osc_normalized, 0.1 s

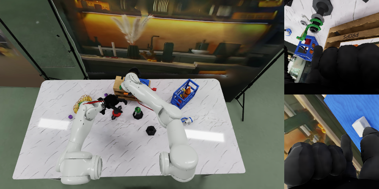R 636 -30 218, 1 0 -100, -98 20 -1, 28, tips -2 -126 193, 2 -176 194, 10 -130 121, 20 -128 110, 29 -125 98. L 418 73 198, -37 -55 -75, 91 -36 -18, 58, tips -60 120 183, -55 199 185, -16 137 116, -2 136 108, 9 134 100. Camera -108 -41 1298, 50 -2 -87, -4 -100 0

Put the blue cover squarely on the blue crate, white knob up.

[0.005, 0.004, -0.045, 0.002, -0.004, 0.002, 0.31, 0.000, 0.000, 0.000, 0.000, 0.000, 0.000, 0.000, 0.000, 0.000, 0.000, 0.000, 0.000, 0.000, 0.000, 0.000, 0.000, 0.000, 0.000, 0.000, 0.000, 0.000, -0.23, 0.000, 0.000, 0.000, 0.000, 0.000, 0.000, 0.000, 0.000, 0.000, 0.000, 0.000, 0.000, 0.000, 0.000, 0.000]
